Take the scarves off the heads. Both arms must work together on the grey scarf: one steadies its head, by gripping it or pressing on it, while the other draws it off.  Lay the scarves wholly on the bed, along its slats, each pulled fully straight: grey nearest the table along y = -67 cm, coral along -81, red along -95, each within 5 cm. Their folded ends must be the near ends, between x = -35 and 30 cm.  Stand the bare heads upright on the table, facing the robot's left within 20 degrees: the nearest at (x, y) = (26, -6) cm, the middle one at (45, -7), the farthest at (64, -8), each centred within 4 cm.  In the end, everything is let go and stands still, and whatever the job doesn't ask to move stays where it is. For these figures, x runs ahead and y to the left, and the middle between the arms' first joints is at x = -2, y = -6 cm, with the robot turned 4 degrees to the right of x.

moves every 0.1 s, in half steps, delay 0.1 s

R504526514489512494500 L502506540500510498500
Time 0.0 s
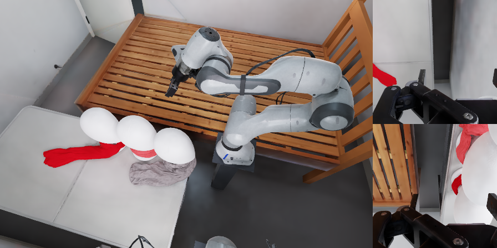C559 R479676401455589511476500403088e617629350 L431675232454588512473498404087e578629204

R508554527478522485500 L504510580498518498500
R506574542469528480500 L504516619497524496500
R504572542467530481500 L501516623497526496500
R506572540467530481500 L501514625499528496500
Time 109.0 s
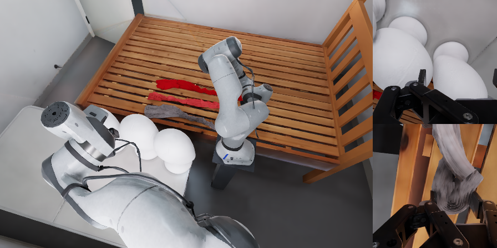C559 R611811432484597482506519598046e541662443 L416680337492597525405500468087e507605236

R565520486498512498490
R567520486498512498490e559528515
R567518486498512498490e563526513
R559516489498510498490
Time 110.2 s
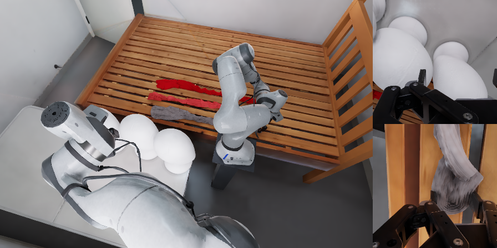C559 R633818427484597482521521595046e559673448 L416680337492597525405500468087e507605236

hold
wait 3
R500500500500500500514 L483528511500506500460
R500500500500500500514 L465556523498512500460
R505466507500500500514 L447588536498516500460
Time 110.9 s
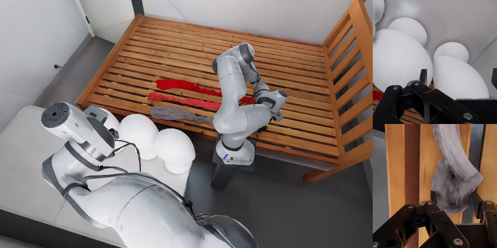C559 R633818427484597482521521595049e558672447 L415683337492597524404500471079e505606238

R510432513500500500507 L442592543498520500460
R507402521 L443588539498520500460
R503402520500496502500 L443586539498520500460
R458428527502474502500 L444586541498520500460
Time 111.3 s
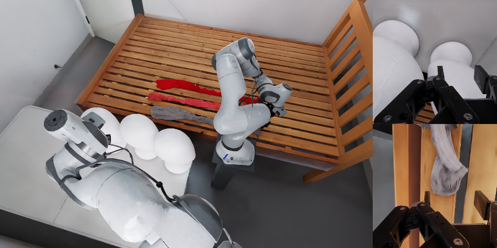C559 R635803430484597482520521596060e554662445 L404703345496597523401499485039e491614249

R412448536506454501500e425420459 L444588541498520500465
R380464538508444499500e407418447 L451578538498516500475
R380468538508442499500 L459568535500512500485
R388472537508442501500 L477548532500508502495
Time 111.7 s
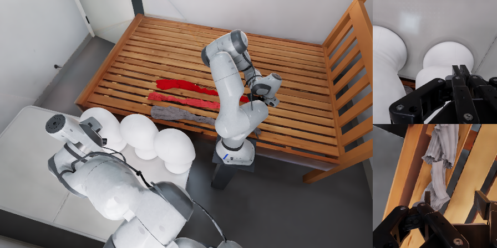C559 R613792439489598482481516597060e538646434 L393723354499597522400499499000e478626258

R388474537510442500500 L488538528
R383472540510442500500e455434428 L498518514
R385472540510444500500e469436426 L499504506
R389472541510444500500 L496496499
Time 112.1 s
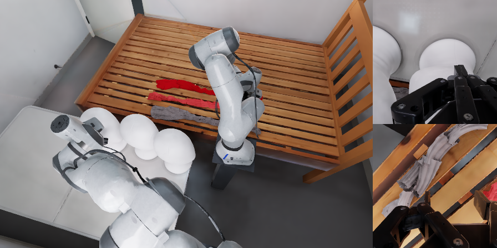C559 R591787447495599485445510583060e527635422 L391728357498597523400498501000e474630262

R389472539510442500500
R385472540508442501500
R385472540508442501500
R389470539508442501500
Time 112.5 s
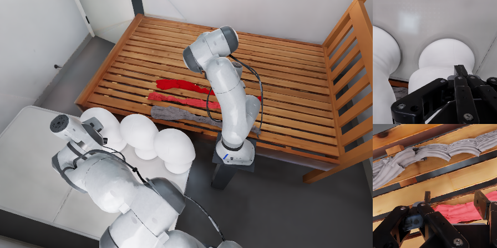C559 R563780456499600491412504547060e522624406 L391727357498597523400498500000e474630262

R388470535510442502500e509466454
R383468530509440503500e516468457
R385466528509440503500
R384462520507440503500
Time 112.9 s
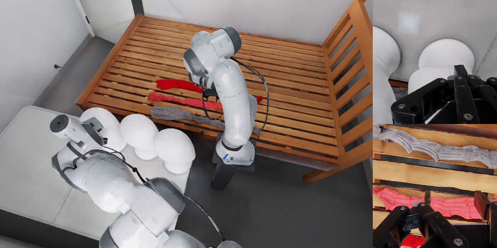C559 R541775462500600496400500508060e523619397 L391727357498597522400498500000e474630262

R381462514507438505500
R384458508505438505500
R387456505503438506500
R386456497503438504500
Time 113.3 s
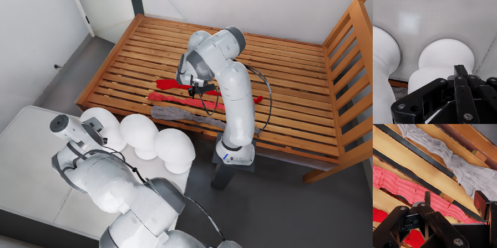C559 R513765464497600499410497456060e525614389 L391727357498597523400498500000e474630262

R383456491503438506500
R387454487501438506500e520488487
R387452487499438506500
R387452489501438504500
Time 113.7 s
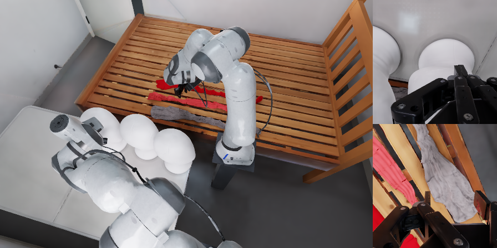C559 R488756461493600498441494419060e528612385 L391727357498597523400498500000e474630262

R385456487501436506500
R382456485501436506500
R385456487501438506500
R383456489501438504500
